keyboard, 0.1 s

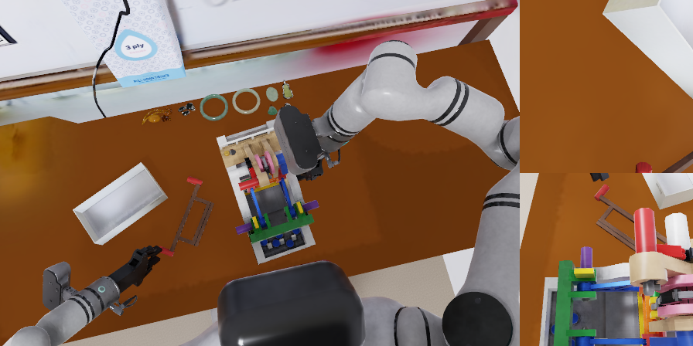R 74 756 215, -27 96 -8, -33 -1 94, 13. L -238 929 49, 43 74 51, 27 -64 72, 24. Camera 975, 0 97 25, 100 0 0

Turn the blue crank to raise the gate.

R> d1 r2 s2 x13
